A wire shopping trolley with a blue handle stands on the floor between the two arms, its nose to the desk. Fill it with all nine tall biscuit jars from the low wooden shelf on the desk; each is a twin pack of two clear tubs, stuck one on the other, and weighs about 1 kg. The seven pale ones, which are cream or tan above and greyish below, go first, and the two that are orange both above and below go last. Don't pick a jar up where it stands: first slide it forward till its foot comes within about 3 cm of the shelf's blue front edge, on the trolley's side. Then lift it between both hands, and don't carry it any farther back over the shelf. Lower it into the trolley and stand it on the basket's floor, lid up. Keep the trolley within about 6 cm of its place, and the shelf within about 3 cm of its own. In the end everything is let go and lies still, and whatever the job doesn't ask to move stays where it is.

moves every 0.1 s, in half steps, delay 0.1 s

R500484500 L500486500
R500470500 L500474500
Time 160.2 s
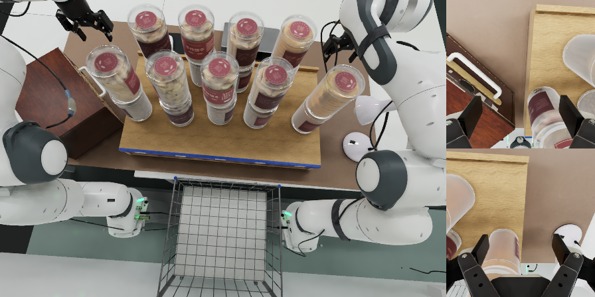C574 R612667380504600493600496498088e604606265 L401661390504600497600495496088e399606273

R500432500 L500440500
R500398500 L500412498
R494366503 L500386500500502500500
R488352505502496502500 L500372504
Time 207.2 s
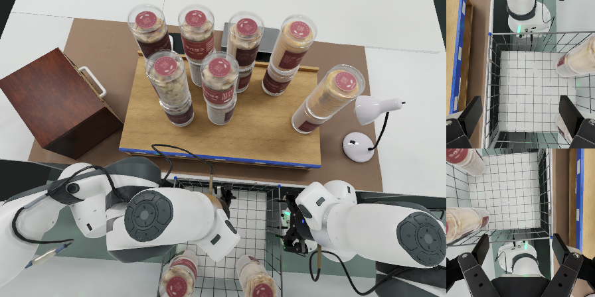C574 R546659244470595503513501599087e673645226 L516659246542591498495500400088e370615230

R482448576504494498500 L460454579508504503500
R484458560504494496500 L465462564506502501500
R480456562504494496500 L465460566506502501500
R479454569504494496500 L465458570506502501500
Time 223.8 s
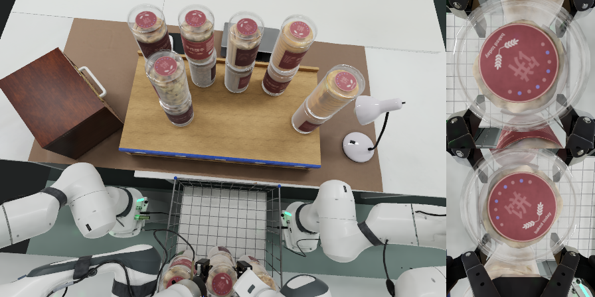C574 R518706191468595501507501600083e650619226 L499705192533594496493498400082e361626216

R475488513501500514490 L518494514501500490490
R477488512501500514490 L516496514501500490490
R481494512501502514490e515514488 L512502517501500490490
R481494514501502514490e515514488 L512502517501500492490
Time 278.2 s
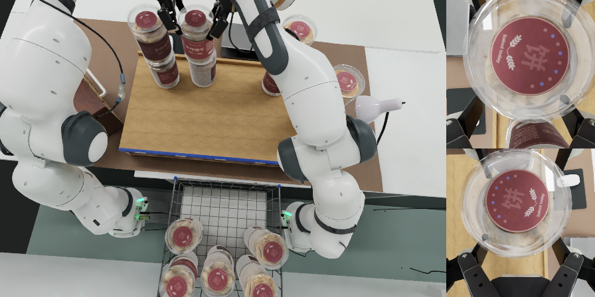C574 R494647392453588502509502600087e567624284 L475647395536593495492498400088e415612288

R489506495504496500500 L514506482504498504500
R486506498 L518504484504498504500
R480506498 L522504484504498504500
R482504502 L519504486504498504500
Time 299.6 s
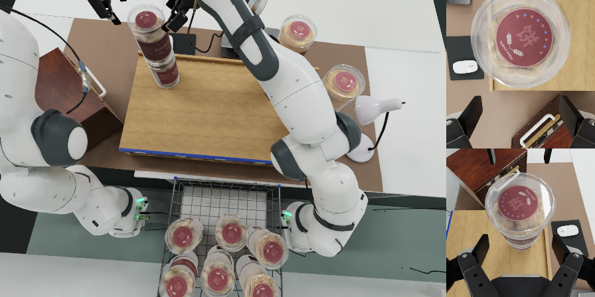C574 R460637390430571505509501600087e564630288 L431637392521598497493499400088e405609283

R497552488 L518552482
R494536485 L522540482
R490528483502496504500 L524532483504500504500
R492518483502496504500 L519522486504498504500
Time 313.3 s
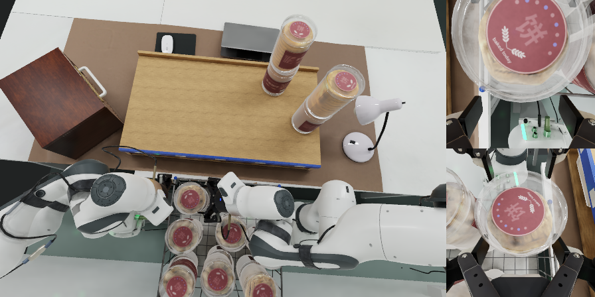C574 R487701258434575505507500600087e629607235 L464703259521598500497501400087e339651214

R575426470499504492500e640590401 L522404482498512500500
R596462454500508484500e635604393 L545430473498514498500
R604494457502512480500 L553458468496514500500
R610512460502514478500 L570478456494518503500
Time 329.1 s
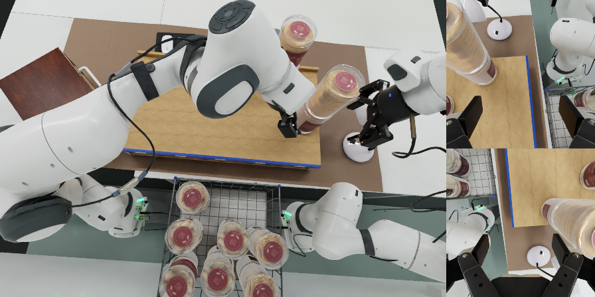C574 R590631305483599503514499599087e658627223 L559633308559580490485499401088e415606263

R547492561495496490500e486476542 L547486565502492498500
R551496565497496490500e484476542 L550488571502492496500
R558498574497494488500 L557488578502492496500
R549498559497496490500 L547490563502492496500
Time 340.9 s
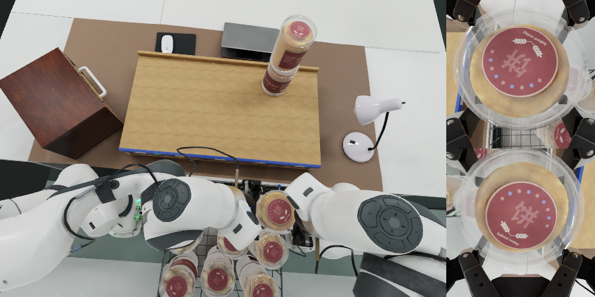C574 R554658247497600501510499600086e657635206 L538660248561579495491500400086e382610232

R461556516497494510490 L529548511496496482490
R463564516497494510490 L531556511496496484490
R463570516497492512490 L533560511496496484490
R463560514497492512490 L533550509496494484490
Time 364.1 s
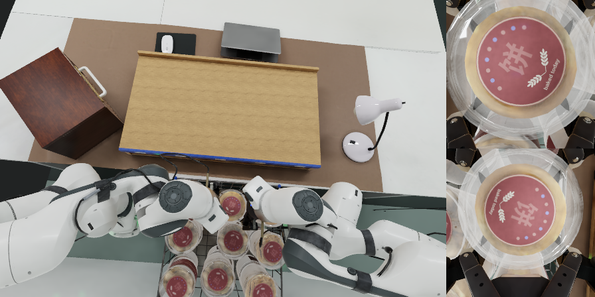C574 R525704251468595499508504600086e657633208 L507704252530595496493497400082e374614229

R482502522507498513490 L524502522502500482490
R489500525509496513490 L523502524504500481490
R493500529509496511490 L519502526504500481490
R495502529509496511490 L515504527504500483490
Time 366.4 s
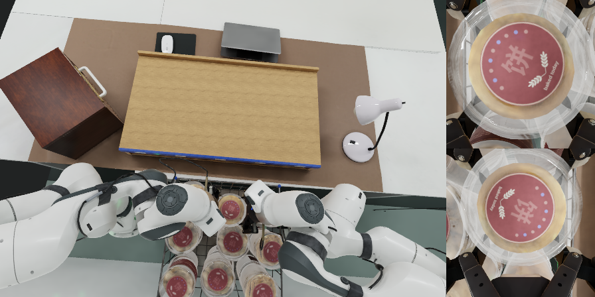C574 R524707247463593496507507599087e653645191 L507707248533594494491497400088e373614229

R553456527514500501500 L461464528505494491500
R546442535514500501500 L451448533506494495500
R536432534512502501500e479544470 L443436532504494500500
R532432535510500497500e487494493 L437432531506494501500
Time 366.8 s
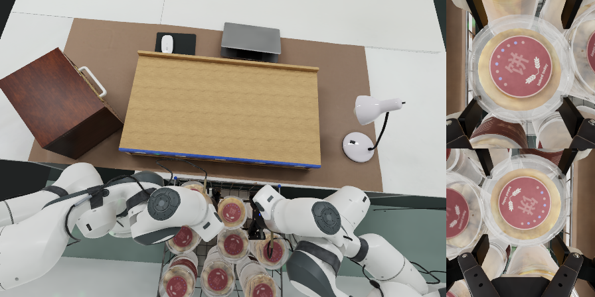C574 R527698244460592499507504600087e650664178 L508698247538592494491497400088e368617227

R544428534507500491500 L429428534508494503500
R554426533505502487500 L420428539509494505500
R564424531502504486500 L412432542509494505500
R568424535502506486500e493466507 L410434542509492505500
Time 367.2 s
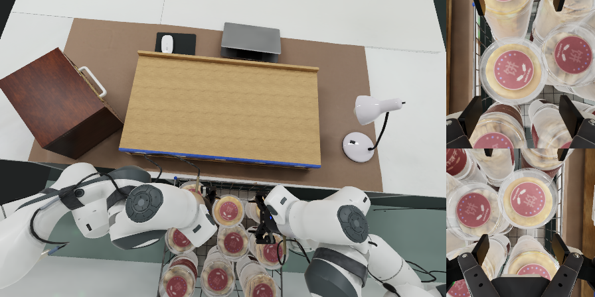C574 R530683244457590500503501600087e651665178 L504681246540592493490497401088e361622224

R568430537502508486500e495464509 L412444540507492507500
R566436537502508486500 L415452537507492507500
R550468535500508484500 L431484533507492507500
R536496536500508484500 L449512532507492507500
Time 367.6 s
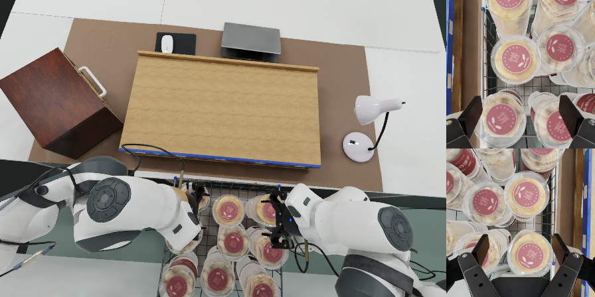C574 R537668243456590501503501600087e652663180 L496666247540591494490497401088e354627223

R524518540502508482500 L461536530507492507500
R521528542502508482500 L465546530507494509500
R520530540502506482500 L465546530507494509500
R520528540502506484500 L467546530507494509500
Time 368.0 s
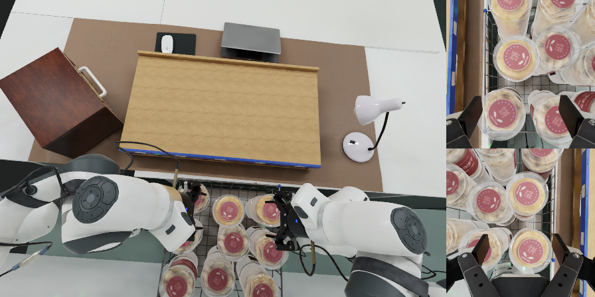C574 R539666243456590501504501600087e652662180 L494663248540591494490498400088e353628222

R516524535501506486500 L471542527505494508500
R511516525501504490500 L476534521504494504500
R508508515 L483522512
R505502506 L490510503
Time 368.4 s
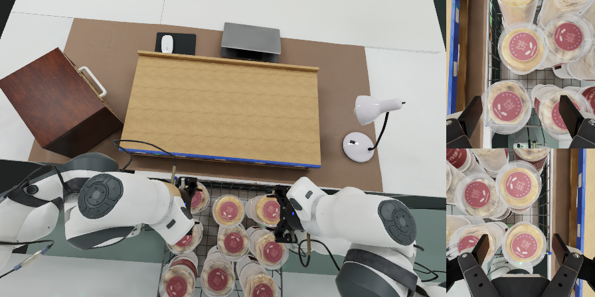C574 R541669248462593502508501600087e650659180 L491668251537593497493499400088e353630221

hold
R502496496 L504498498
R502496498 L506498497
L506498499
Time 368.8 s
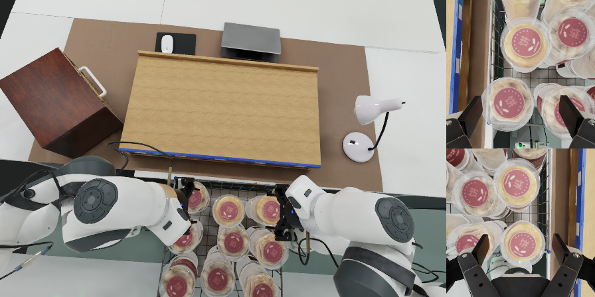C574 R541669248463593502507501600087e650658180 L489669252538593499494501400088e351632219

L506498499
L506498499
L506498497
L506498497
L506498497
L506498497
L506498497
L506498497
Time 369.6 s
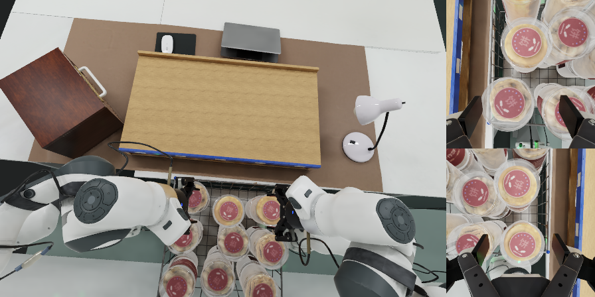C574 R541669248463593502507500600087e650658180 L489669252538593499494501400088e351632219

L506498497
L506498497
L506498497
L504500498
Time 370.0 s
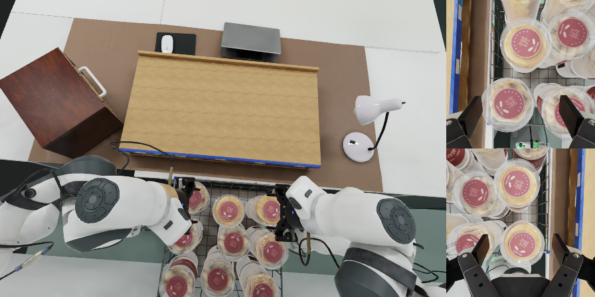C574 R541668248463593503507500600087e650659180 L490669252537593498494501400088e352632219

hold
hold
R500504500
R500504500
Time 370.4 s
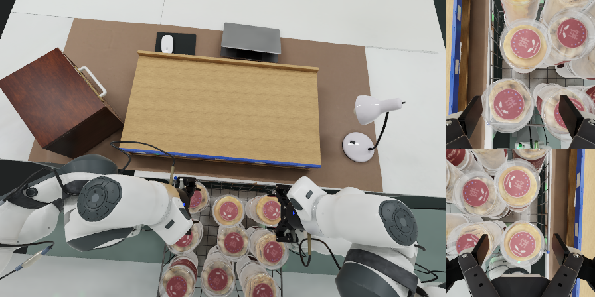C574 R541668248463593503507499600087e650659179 L490669251537593498494500400088e352631219

done
